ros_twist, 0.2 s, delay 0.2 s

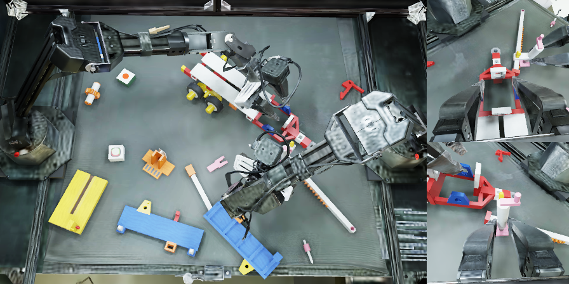R -51 -165 65, 65 -60 -48, -58 -79 19, 14. L 62 -158 104, -48 -64 -59, -81 59 1, 43. Camera -362 5 993, 35 0 -93, 1 -100 0

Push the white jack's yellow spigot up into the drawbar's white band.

right_twist: {linear: {x: 0.000, y: 0.000, z: 0.000}, angular: {x: 0.00, y: 0.00, z: 0.00}}
right_gripper: {position: 0.000}
left_twist: {linear: {x: -0.012, y: -0.014, z: -0.020}, angular: {x: 0.00, y: 0.00, z: 0.00}}
left_gripper: {position: 0.044}
